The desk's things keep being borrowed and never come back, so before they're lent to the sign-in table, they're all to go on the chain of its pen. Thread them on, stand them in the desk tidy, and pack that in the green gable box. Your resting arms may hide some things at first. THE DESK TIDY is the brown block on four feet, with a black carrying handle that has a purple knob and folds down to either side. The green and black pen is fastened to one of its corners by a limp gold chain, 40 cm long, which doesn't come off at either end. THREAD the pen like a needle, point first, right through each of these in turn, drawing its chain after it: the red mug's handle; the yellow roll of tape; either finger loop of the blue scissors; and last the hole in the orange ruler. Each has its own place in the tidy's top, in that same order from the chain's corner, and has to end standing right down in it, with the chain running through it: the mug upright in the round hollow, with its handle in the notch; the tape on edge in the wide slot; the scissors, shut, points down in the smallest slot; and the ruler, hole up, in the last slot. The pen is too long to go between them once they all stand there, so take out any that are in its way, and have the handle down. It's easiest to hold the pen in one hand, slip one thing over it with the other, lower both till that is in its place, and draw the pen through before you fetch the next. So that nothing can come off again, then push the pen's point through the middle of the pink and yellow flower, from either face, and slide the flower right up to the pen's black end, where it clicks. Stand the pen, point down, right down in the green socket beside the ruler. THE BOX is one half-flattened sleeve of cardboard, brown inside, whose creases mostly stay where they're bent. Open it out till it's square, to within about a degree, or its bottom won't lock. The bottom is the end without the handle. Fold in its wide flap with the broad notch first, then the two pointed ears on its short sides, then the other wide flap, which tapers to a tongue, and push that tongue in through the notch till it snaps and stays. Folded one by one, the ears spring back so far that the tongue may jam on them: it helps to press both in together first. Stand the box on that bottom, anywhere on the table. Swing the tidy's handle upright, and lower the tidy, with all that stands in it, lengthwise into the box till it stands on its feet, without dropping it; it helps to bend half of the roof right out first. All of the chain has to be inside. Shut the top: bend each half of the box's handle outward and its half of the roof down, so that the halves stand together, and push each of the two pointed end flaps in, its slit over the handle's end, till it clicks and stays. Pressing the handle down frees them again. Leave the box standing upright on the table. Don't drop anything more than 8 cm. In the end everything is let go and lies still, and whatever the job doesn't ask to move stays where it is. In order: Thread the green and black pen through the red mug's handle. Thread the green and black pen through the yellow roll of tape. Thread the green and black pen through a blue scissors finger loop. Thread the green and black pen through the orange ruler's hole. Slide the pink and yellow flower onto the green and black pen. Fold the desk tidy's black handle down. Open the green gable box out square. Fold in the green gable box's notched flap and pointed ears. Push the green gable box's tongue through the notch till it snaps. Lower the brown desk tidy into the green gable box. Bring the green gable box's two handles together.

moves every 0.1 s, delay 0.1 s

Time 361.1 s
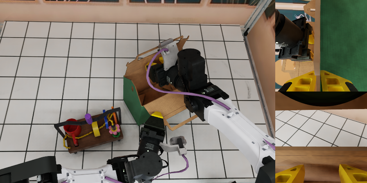C563 R519660359454548575586502551040 L522664315529505596502600494002

R497471518511504502500 L500502500
R504469505511504502500 L500502500
R509466495511504502500 L500502500
R509466495511504502500 L500502500
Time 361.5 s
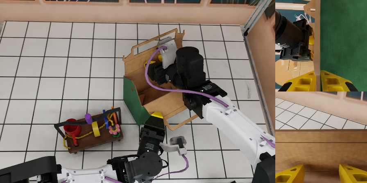C563 R519660360454548575586502551040 L522664315529505596502600494002

R513466489510504502500 L500502500
R514471488509504501500 L500502500
R515477486507504501500
R513481490506504500500
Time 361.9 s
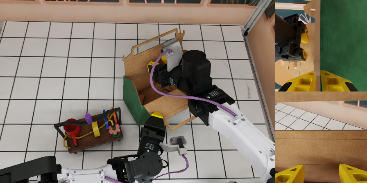C563 R521654355453543577586502551040 L522664315529505596502600494002

R512483492505504500500
R512486493504504499500
R512488492504504499500
R512486492504504499500
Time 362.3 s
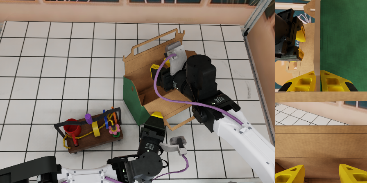C563 R522653352453542578586502551040 L522664315529505596502600494002

R512485493504504499500
R511485494504504499500
R512487494504504499500
R511488496504504499500
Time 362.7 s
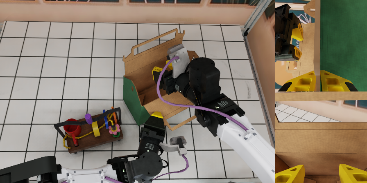C563 R523651349453542578586502551040 L522664315529505596502600494002

R510489498504504499500
R509489501504504499500
R509489502505504499500
R509489502505504499500
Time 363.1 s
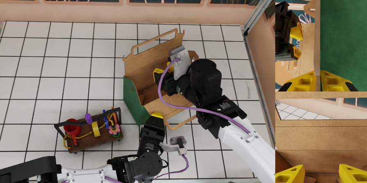C563 R524651348453542577586502551040 L522664315529505596502600494002

R509488502505504500500
R507488503505504500500
R506490503504503500500
R504494504503503499500
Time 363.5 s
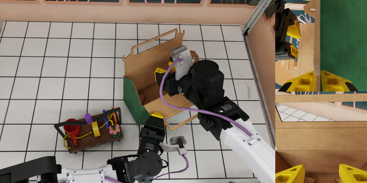C563 R525650347454541579586501550040 L522664315529505596502600494002

R502496503
R501496503
R499496502
R498496501
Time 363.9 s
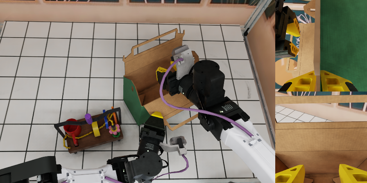C563 R526650348456541580588500548040 L522664315529505596502600494002

R498496501
R498497501
R498497501
R498498500
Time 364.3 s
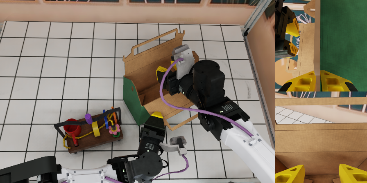C563 R526649348457540581588499548040 L522664315529505596502600494002

hold
hold
hold
L500501500500500500524
L500500500500500500524
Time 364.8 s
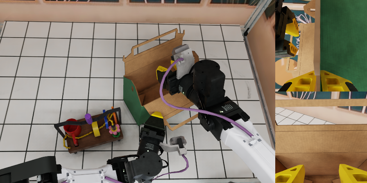C563 R526649348456539581588499548040 L522664315529506595501600494006

L498497493500500498517
L498488486501500492500
L494486475501500491500
L489482467501499490500
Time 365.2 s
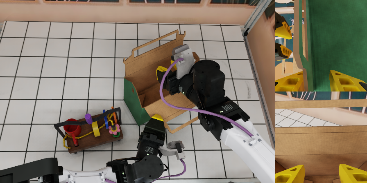C563 R526649348456539581588499548040 L522668312530509595492599493026

L478477474498498487500
L469470484495497482500
L461463500491497476500
L457461509488498471500
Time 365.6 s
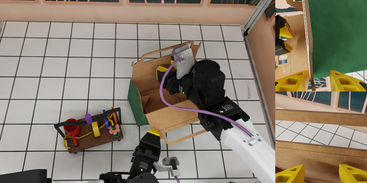C563 R526649348456539581588499548040 L516668303533512594490599491026

L466467511488499473500
L468472514486501474500
L468475514485503474500
L472478510487504476500
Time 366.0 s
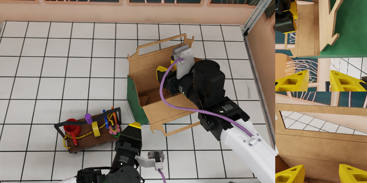C563 R526649348456539581588499548040 L504662305534517592505598480026

L471474510486504474500
L471474510485505473500
L475476509487504476500
L472474508487504475500
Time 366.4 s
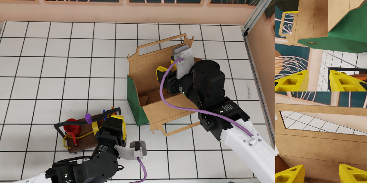C563 R526649348456539581588499548040 L493658309539525589517593467026

L473475507485506474500
L475477506487505476500
R493487495498500500500 L476474506488505475500
R487475490497501499500 L479475504488507476500
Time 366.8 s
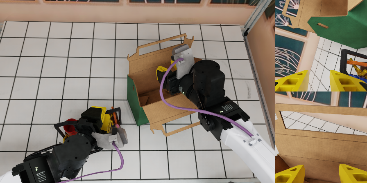C563 R526648348456539581588499548040 L482655313543530585529585455026

R484468487496502499500 L479474504488507476500
R478478480492504498500 L476470504488507475500
R477494475488507496500 L479466502489508475500
R477504473486508495500 L481461502491508474500
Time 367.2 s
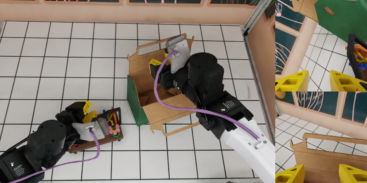C563 R518635345454537581587498550040 L472656317548538579537573443026

R478511474485510494500 L482455502492509473500
R479517476484511493500 L483450502494510473500
R479521477484512493500 L483448501495510474500
R479523476485512492500 L484448499496511474500
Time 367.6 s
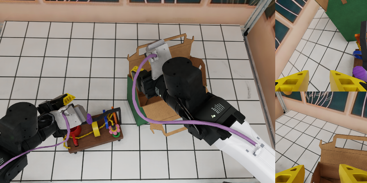C563 R508632337456543579587500549040 L462655320553543574546559433026

R480524475485512492500 L485450499496511475500
R481524476486512492500 L485453500495511477500
R482526476487512492500 L485455500495511478500
R482528476488513492500 L483455500495511478500
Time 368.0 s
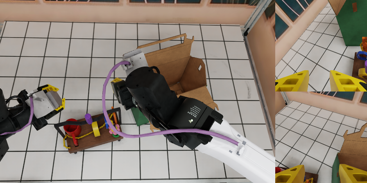C563 R494634328461553575589502545040 L451648324562540567555539426026

R483529476489512492500 L483456499496511480500
R483531476489512491500 L482457499497511481500
R484532477489512491500 L481459498497512482500
R485532478490511491500 L480461498497511483500
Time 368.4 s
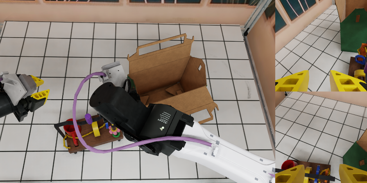C563 R485638321465560572591503542040 L443644327570538561558521421026

R486536478491511491500 L479462498497511483500
R489539478492510490500 L480463497497511483500
R490538480493510491500 L481465496498510484500
R498531486495509491500 L489470493500508487500
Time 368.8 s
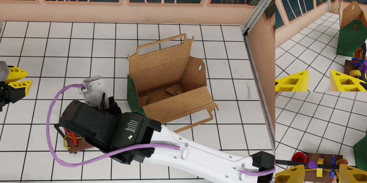C563 R474646313470568567593504537040 L432638331578533553555503416026

R503528491496508492500 L498475489502506490500
R506526495497507492500 L505476488504504493500
R506527495498506492500 L504476492506502495500
R505528494498505492500 L501476496507501495500
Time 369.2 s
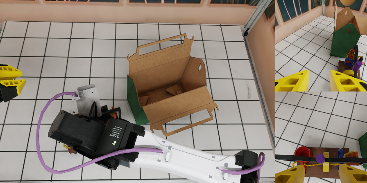C563 R470652310473571565594505533040 L430637330583530547551496414026

R505528494499505492500 L500476498507500496500
R506527495499505492500 L500477498507500496500
R507528496499505491500 L500480499506500497500
R507529497499504491500 L501485498504500498500
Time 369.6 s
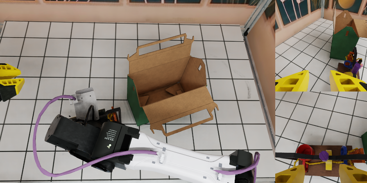C563 R469654309474572565595506532040 L430634329584527547550497413026

R507530497499504491500 L501490498503500499500
R507529497500504491500 L501494498
R507527497500504492500 L500497498
R508524498500503492500
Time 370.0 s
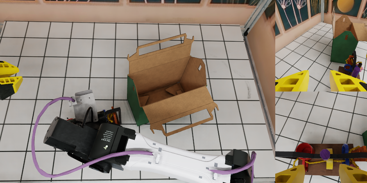C563 R468656308475573564595505531040 L430631329584524548550499413026

R508522499500503492500
R509520499500503492500
R509520499500503492500
R508519499500503493500
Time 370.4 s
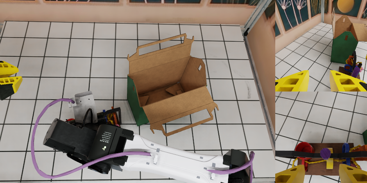C563 R468658308476573564595504531040 L430631329584524548550500413026

R507513498500502494500
R506506499500502496500
R506502499
R505501500
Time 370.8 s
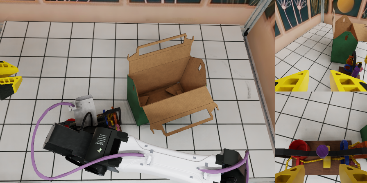C563 R469662308480573565596500529040 L430630329584524548550500413026

R503500500
hold
hold
hold
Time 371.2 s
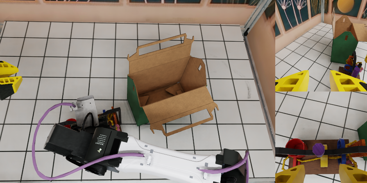C563 R471662308482574565596498528040 L430630329584524548550500413026

hold
R499498500
R499498500
R499498500
R499498500
hold
R499498500
R497501501
R495503502
R493505503
R492507505
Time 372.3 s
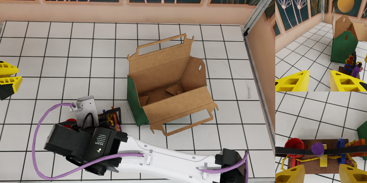C563 R471663308483574565596497528040 L430631329584524548550499413026

R491508509
R491508513501500503500
R490509514501500504500
R490510514501499503500
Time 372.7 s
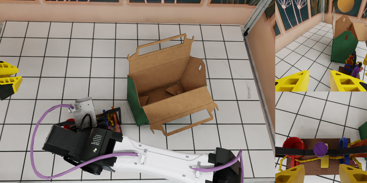C563 R469666308484575564596496528040 L430631329584524548550499413026

R493511514
R495510511
R495511509
R495512509
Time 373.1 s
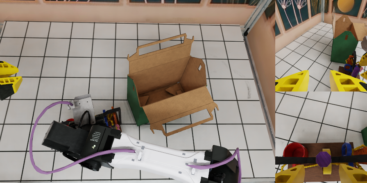C563 R468667311483574565596498527040 L430631329584524548550499413026

R496514510
R496515511
R497513509
R496510507
